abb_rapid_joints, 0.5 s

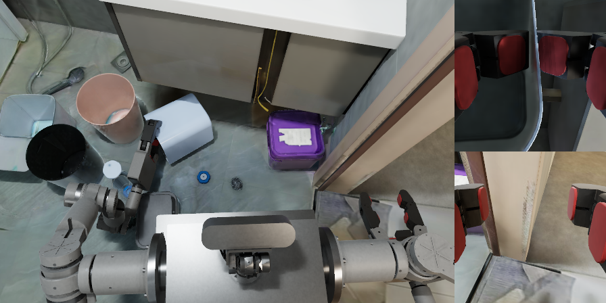R joints -7 -34 55 116 -122 -87 -46, 210 -499 394, 89 -5 -45, -1 -100 9, 106. L joints -126 -84 -76 -42 6 99 76, 612 292 221, 97 -26 0, -1 -2 100, 2. Camera -31 42 1570, 34 -2 -94, -4 -100 0
T_ROB_R: MoveAbsJ [-6.7,-34.4,54.9,116.2,-121.9,-86.7,-45.8], vmax, fine, tool0;
T_ROB_R: g_MoveTo 106.0;
T_ROB_L: MoveAbsJ [-125.6,-84.0,-75.9,-41.8,6.4,99.0,76.2], vmax, fine, tool0;
T_ROB_L: g_MoveTo 1.7;

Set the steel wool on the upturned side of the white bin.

T_ROB_R: MoveAbsJ [11.5,-38.9,53.5,118.2,-104.0,-65.3,-43.4], vmax, fine, tool0;
T_ROB_L: MoveAbsJ [-149.2,-85.0,-78.6,-62.5,13.7,83.9,65.6], vmax, fine, tool0;
T_ROB_L: g_MoveTo 0.0;
